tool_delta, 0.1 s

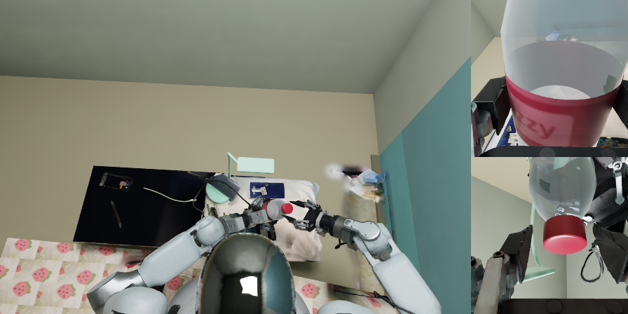R 185 1099 325, -71 53 46, -54 -1 -84, 55. L 158 1195 355, 82 41 39, 27 32 -91, 73. Camera 1390, 0 90 43, 100 0 0

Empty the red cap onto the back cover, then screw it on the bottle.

R494503499499511498501 L504492492502494509459
